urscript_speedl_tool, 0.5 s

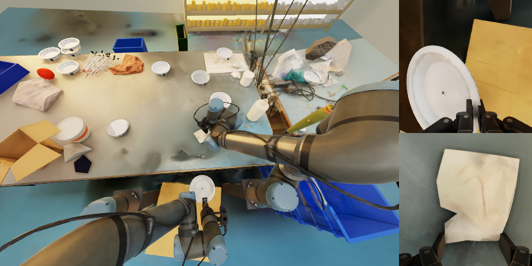R 111 751 353, 0 100 0, -65 0 76, 75. L 73 816 -110, -5 93 37, 13 37 -92, 9. Camera 757, 5 91 40, 100 -5 0

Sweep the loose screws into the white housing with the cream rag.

speedl(in_tool([0.045, 0.024, 0.000, 0.00, 0.00, -0.58]), a=5) # right
rq_move(35) # right
speedl(in_tool([0.002, -0.030, 0.014, 0.00, 0.00, 0.00]), a=5) # left
rq_move(254) # left
